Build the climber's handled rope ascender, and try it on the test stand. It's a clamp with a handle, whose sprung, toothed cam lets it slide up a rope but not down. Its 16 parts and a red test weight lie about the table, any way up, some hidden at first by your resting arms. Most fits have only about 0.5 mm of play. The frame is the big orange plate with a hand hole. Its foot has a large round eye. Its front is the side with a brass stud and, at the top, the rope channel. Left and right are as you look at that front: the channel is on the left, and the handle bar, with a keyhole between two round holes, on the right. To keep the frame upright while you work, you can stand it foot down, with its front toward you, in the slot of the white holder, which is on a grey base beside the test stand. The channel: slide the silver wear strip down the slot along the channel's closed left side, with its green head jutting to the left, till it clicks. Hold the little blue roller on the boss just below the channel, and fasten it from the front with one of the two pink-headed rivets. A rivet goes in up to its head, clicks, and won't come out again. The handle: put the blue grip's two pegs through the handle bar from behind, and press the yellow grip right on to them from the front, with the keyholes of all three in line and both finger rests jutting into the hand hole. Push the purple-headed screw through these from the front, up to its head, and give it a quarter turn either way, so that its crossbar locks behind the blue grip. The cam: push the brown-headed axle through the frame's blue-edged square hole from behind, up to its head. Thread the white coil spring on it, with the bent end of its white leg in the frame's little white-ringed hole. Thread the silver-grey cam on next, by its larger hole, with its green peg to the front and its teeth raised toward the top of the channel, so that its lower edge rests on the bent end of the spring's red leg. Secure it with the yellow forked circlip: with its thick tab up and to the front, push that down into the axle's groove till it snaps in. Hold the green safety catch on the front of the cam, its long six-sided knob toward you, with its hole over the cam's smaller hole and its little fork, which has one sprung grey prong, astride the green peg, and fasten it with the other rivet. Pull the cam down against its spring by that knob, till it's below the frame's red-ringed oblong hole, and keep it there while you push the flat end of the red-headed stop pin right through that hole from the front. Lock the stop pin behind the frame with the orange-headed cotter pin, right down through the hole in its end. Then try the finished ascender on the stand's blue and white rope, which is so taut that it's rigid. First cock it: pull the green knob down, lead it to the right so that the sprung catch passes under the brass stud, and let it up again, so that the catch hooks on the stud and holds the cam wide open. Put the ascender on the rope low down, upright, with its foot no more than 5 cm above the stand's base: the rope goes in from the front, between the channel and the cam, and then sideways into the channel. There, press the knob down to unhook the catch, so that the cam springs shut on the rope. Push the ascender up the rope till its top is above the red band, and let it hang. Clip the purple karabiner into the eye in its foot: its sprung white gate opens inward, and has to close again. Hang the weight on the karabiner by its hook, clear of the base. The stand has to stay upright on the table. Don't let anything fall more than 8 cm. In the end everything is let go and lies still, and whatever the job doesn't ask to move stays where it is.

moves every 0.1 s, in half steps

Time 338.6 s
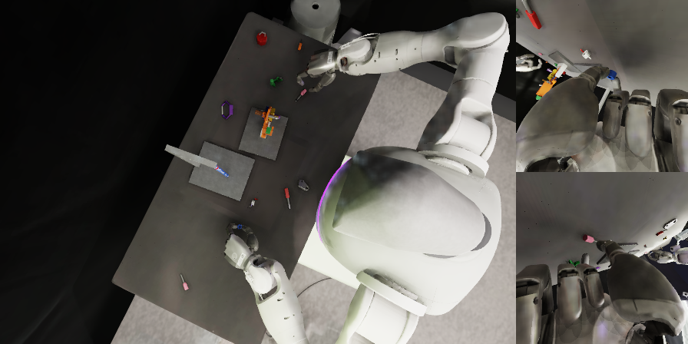C584 R551763365472591469575501434027e645672353 L486757231500587550400497506013e540687134

R498512498
R498512498
R498512498
R496510497502500498500
R498510500
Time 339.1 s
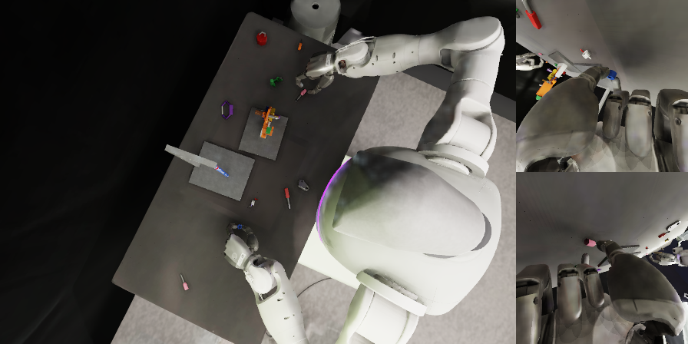C584 R551766364472591470575501434027e644675353 L486757231500587550400497506013e540687134

R498510498
R498508498
R498506498
R498508500
R500506500
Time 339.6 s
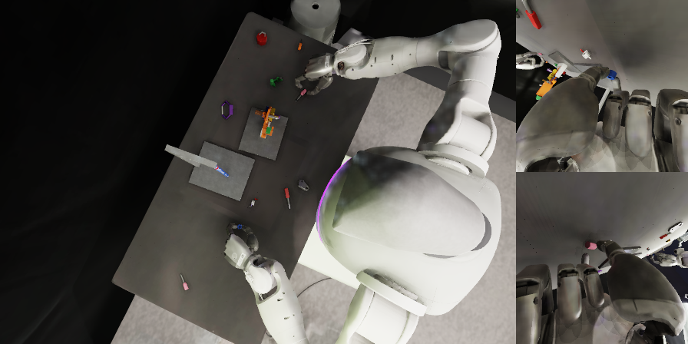C584 R550768364472591470575501434027e644677353 L486757231500587550400497506013e540687134

R500504498
R498506498
R498508498
R498508498
R498506500
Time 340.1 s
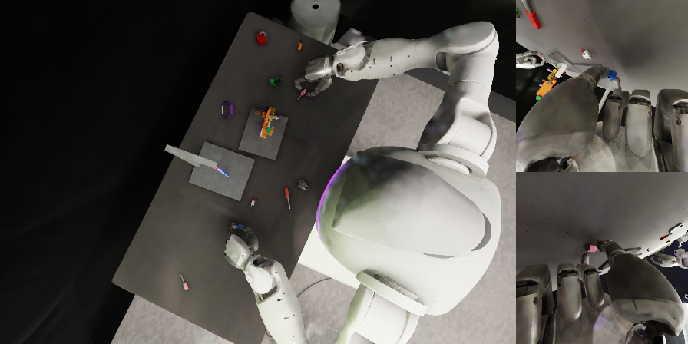C584 R550770363472591470575501434027e644679352 L486757231500587550400497506013e540687134

R498506500
R498508498
R498506498
hold
hold
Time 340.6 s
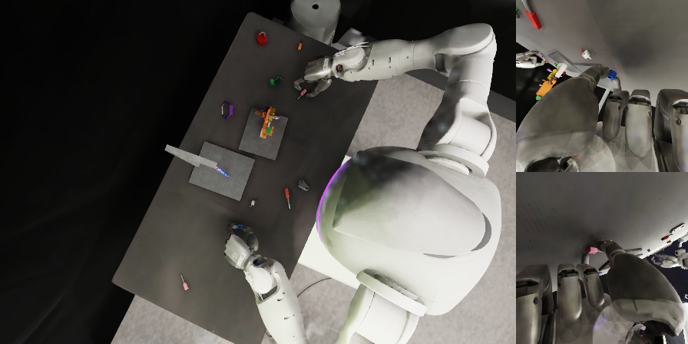C584 R550771363472591470575501434027e644680352 L486757231500587550400497506013e540687134

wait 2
R500502500
R500504500
hold
R500502500
R500500500
hold
R502498500
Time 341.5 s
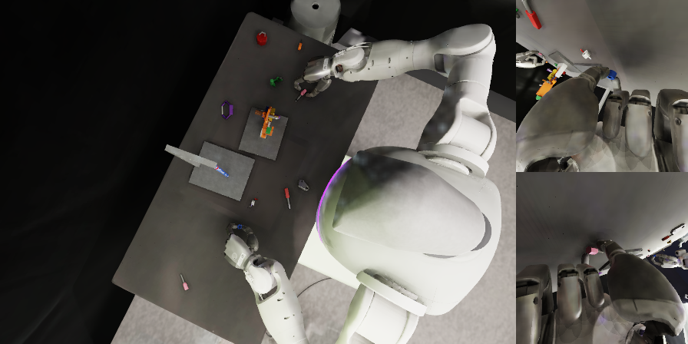C584 R550771363472591470575501434027e644680352 L486757231500587550400497506013e540687134

hold
hold
hold
hold
R500500500500500500473
R500500500500500500473
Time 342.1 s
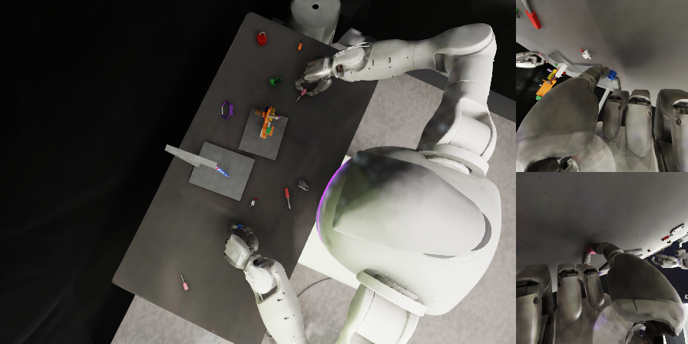C584 R550771363472591470575501434011e644679352 L486757231500587550400497506013e540687134

R500500500500500500491
R500500500500500500491
R500500500500500500491
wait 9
R500478500
R500456500
R500448502
R500448502
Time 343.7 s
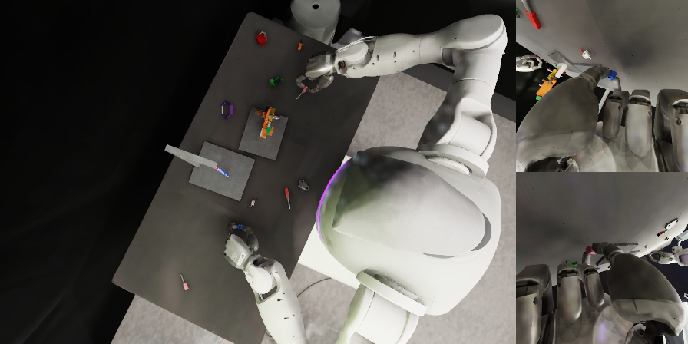C584 R550764363472591470575501434011e645673353 L486757231500587550400497506013e540687134

R502472502
R502494502
hold
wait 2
L500456500
L500412500
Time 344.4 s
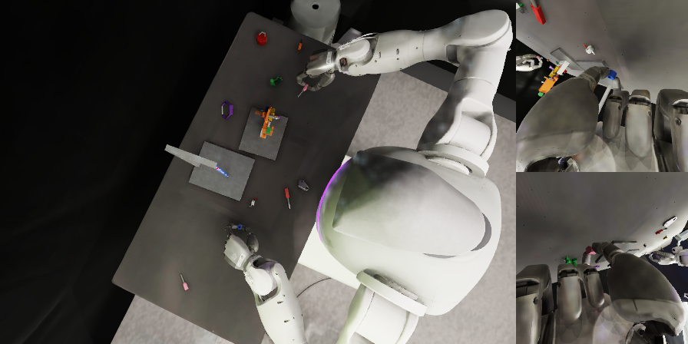C584 R550760363472591470575501434011e645670354 L486750231501587550400497506013e538680133

L498402498
L499404496
L501404496
L500402498
L498444498
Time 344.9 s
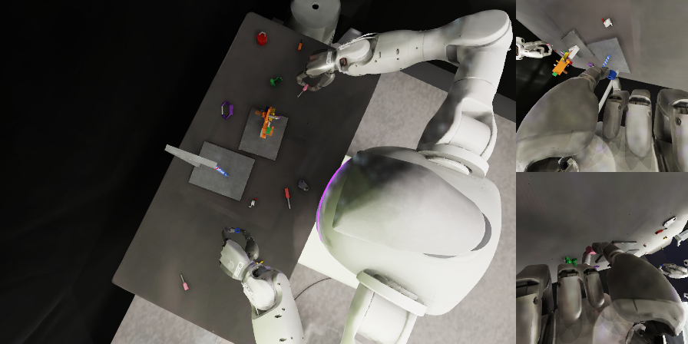C584 R550760363472591470575501434011e645670354 L486726231501587550400498506013e528646135

L498488498
hold
hold
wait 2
L498502498502498498490e502504498
L493510493505494493490e507518491
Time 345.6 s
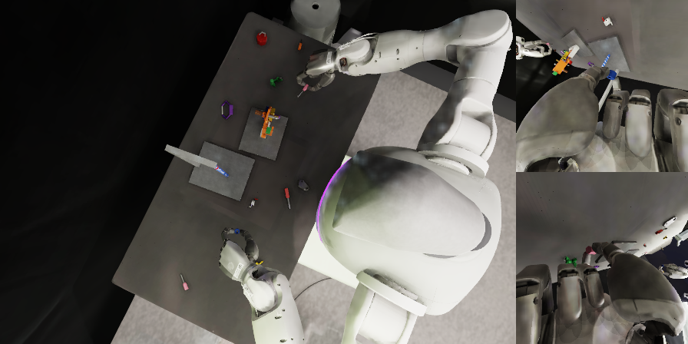C584 R550760363472591470575501434011e645670354 L486725230501587550400498505013e528644136

L489522490508490485490e512538483
L493534493513488476490e515556482
L501542504520488468490e514572484
L513548526525490461490e509590491
L527550554532496456490e499602504
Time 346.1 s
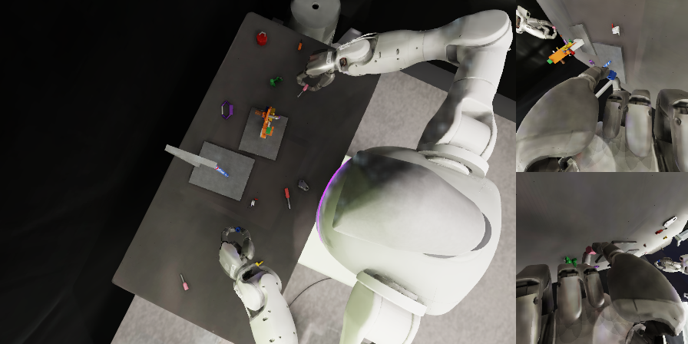C584 R550760363472591470575501434011e645670354 L486736230516576563403524496013e532661132

L543542584537504452490e489606521
L559532607539512451490e479606538
L570514626541520453490e468598556
L583498638540528455490e456588573
L587482637537532461490e451570584
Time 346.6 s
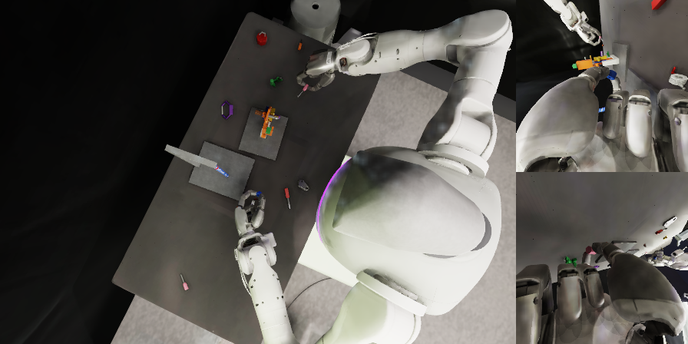C584 R550760363472591470575501434011e645670354 L504743263557530577428563528013e524688146

L586472626531534466490e450552590
L584466610526536471490e452536590
L575466589521534477490e457522583
L562470567514526484490e467510570
L544478546510520489490e475502553
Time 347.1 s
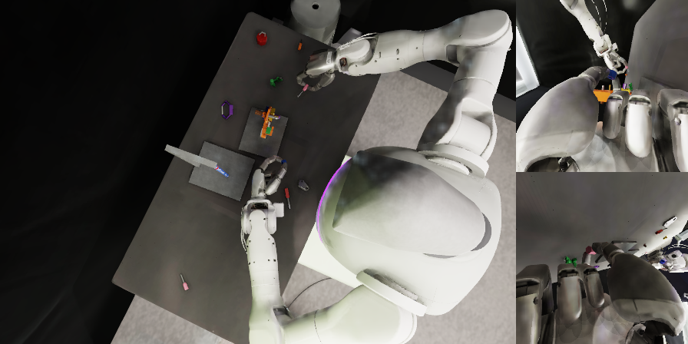C584 R550760363472591470575501434011e645670354 L524736287580501560456569558013e513696166

L525488525505512493490e486500532
L509494509e494500511
hold
hold
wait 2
R500456500
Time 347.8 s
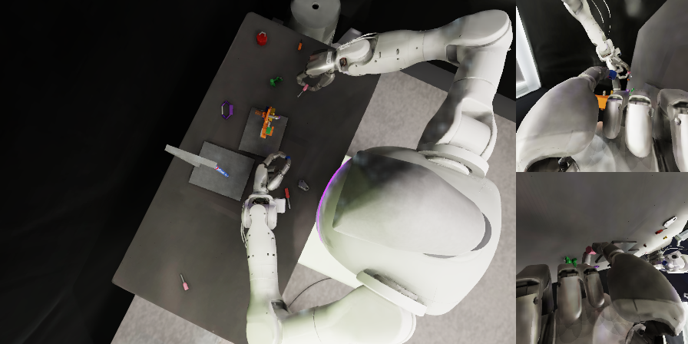C584 R550760363472591470575501434011e645670354 L526735289582498557460569560013e511696170

R500414500
R501402504
R502402502
R502400502
R501400504
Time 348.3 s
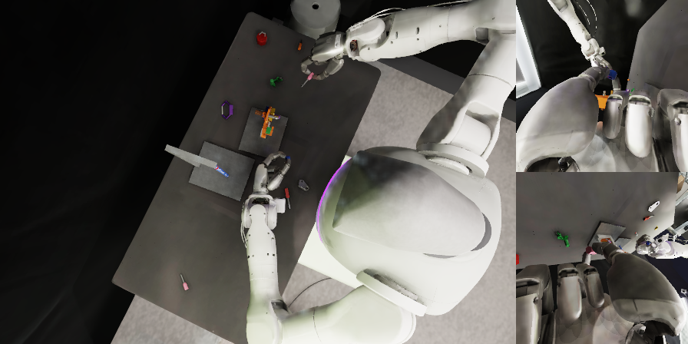C584 R550732363472591469575501434011e645645352 L526735289582498557460569560013e511696170

R502444502e516470484
R500488502e515508496
hold
hold
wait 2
R500460500
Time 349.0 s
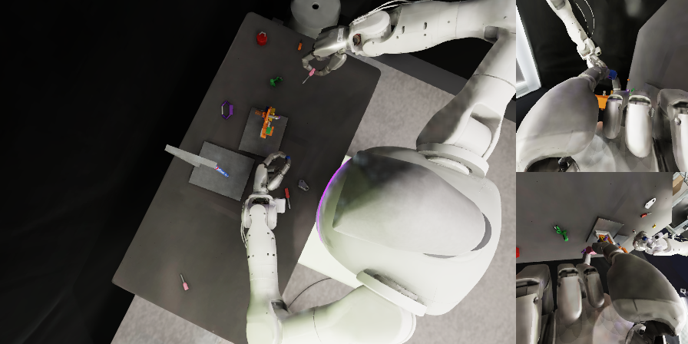C584 R550726363472591470575501434011e647641350 L526735289582498557460569560013e511696170

R500420500
R500448502
R502488500e511502495
Re508510499
hold
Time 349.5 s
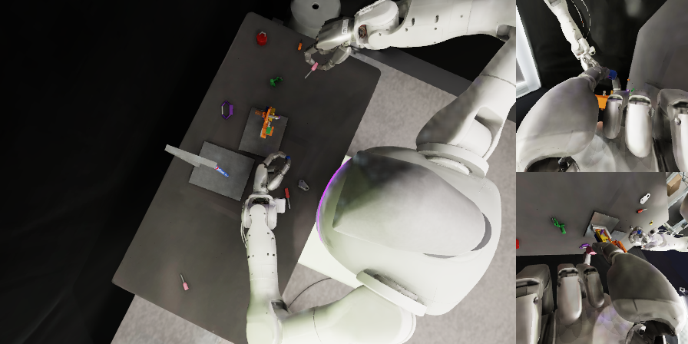C584 R550717363472591470575501434011e649636348 L526735289582498557460569560013e511696170

hold
hold
R499504494496502499491e500504502
R499516480484506500491e501514506
R497532459468512498491e501528510
R496544439456518496491e500540514
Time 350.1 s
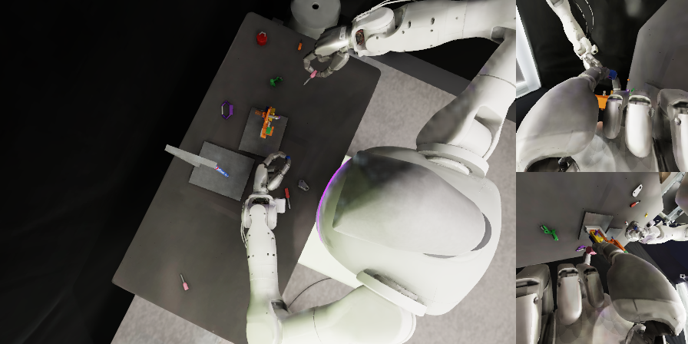C584 R550723357471585457570488430011e649641349 L526735289582498557460569560013e511696170

R497550419446520495491e498550516
R495550402437520490491e496558516
R493546388431520487491e490564517
R494540376427518484491e488564515
R495530370426514480491e484566514
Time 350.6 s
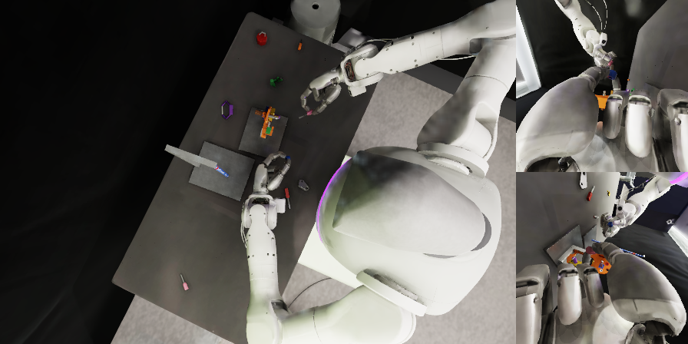C584 R549735326467548419552437442011e647656353 L526735289582498557460569560013e511696170

R495520370430510479491e481564510
R496508376436506479491e479558507
R500498391444502481491e479550505
R504496408452500484491e482542502
R503494434463500487491e486532500
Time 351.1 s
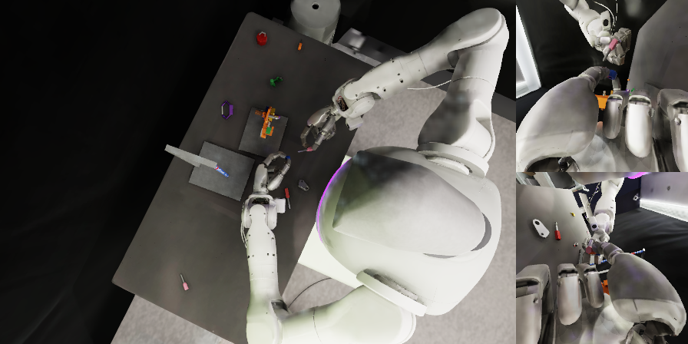C584 R549736296469506405536408482011e643670355 L526735289582498557460569560013e511696170

R501494464481500493491e492518501
R502498486494500497491e498506500
hold
hold
hold
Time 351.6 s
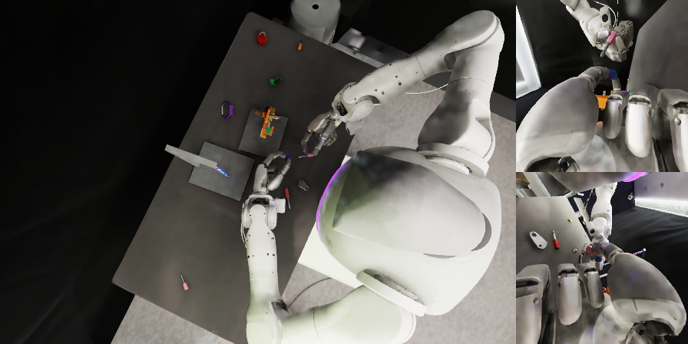C584 R549735293469501405534407488011e642672355 L526735289582498557460569560013e511696170

hold
R494506501
R490512501500500502491
R490510499
R492510499
R492510499500498502491
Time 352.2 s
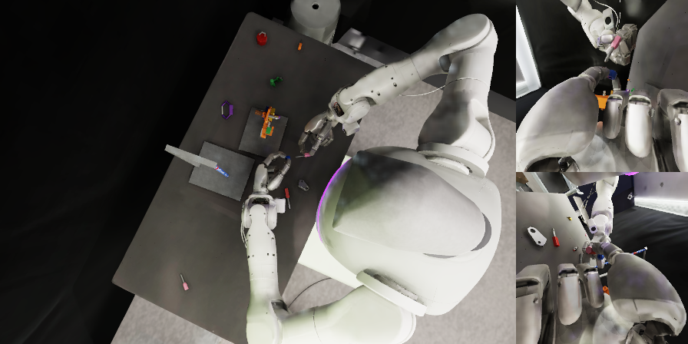C584 R547738293469501405535407488011e640675355 L526735289582498557460569560013e511696170

R492508497
R494508499
R494508499
R494506499500500502491
R496506499
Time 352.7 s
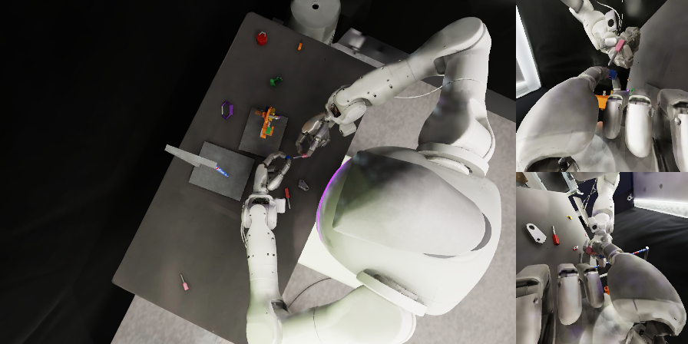C584 R545740293469500405536408488011e639678354 L526735289582498557460569560013e511696170

R496506499
R496506497
R496506497500498502491
R498504500
R498502500
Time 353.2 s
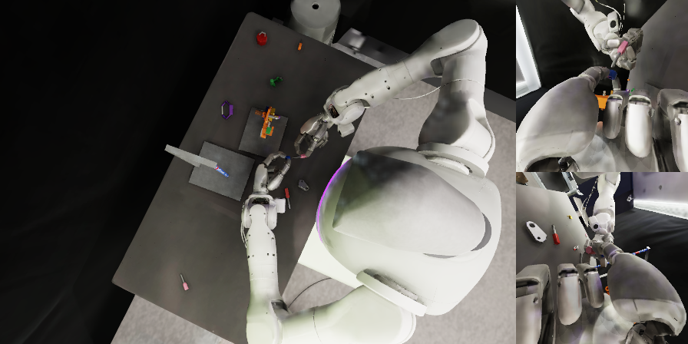C584 R544742293470500405537408488011e638680354 L526735289582498557460569560013e511696170

R496504499
R494504499
R496506499
R496506499
R496504499500500502491
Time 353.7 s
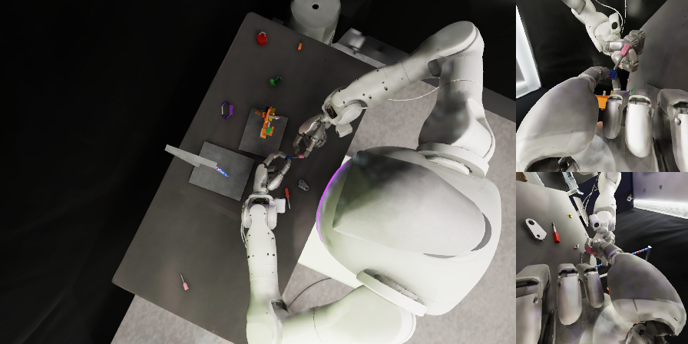C584 R543743293470500405537408488011e637681354 L526735289582498557460569560013e511696170

R496504499
hold
hold
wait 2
R498500498
R496498497
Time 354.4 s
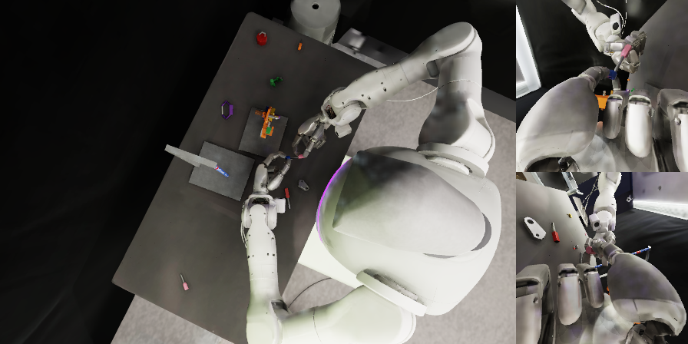C584 R543743292470499405538408489011e636682354 L526735289582498557460569560013e511696170

R494498499
R492498501
R492496501
R500500500
R500500500
